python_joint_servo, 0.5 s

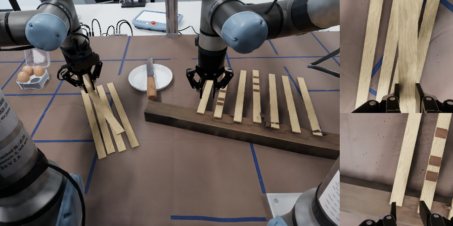R joints 107 -85 118 -125 -90 19, 409 -108 114, 0 1 -100, -3 -100 -1, 36. L joints -84 -95 -121 -52 90 150, 470 292 97, 0 0 -100, -59 81 0, 23. Camera -149 -14 601, 70 3 -71, 2 -100 -3
right.servo_j([1.875, -1.479, 2.067, -2.178, -1.578, 0.324])
right.gripper.move(0.036)
left.servo_j([-1.459, -1.667, -2.119, -0.914, 1.570, 2.623])
left.gripper.move(0.023)

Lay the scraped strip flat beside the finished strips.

right.servo_j([1.915, -1.427, 2.104, -2.269, -1.581, 0.616])
left.servo_j([-1.304, -1.784, -2.267, -0.648, 1.567, 2.983])
left.gripper.move(0.037)
